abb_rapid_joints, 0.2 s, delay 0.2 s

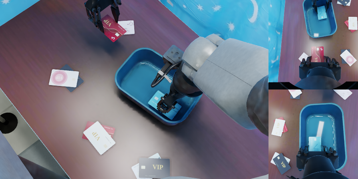R joints 36 72 -116 85 62 -17 -32, 429 -68 37, -11 16 -98, 97 21 -8, 53. L joints 144 44 -81 -96 -41 33 38, 442 198 118, 2 -18 -98, -100 -7 -1, 53. Camera 174 -230 846, 24 29 -93, 76 -65 0
T_ROB_R: MoveAbsJ [36.1,72.3,-116.2,84.6,62.1,-17.4,-32.3], vmax, fine, tool0;
T_ROB_R: g_MoveTo 52.7;
T_ROB_L: MoveAbsJ [143.7,43.6,-81.2,-95.5,-41.3,33.2,38.5], vmax, fine, tool0;
T_ROB_L: g_MoveTo 53.0;

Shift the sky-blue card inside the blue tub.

T_ROB_R: MoveAbsJ [33.7,71.5,-114.4,83.9,60.0,-18.8,-32.3], vmax, fine, tool0;
T_ROB_R: g_MoveTo 45.4;
T_ROB_L: MoveAbsJ [142.2,44.5,-78.7,-95.5,-43.5,32.1,37.1], vmax, fine, tool0;
T_ROB_L: g_MoveTo 42.1;
